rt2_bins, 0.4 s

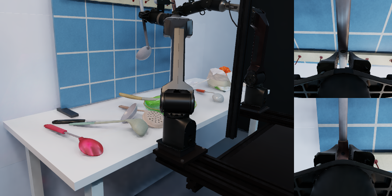R 507 -328 461, 98 -2 -17, 2 100 0, 18. L 497 -57 438, 98 -8 18, 8 100 0, 24. Camera -402 839 358, 67 -69 -27, -72 -70 1

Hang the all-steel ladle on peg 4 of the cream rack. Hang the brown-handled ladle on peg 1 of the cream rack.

0 138 127 125 128 128 128 255 128 128 128 128 128 128 255
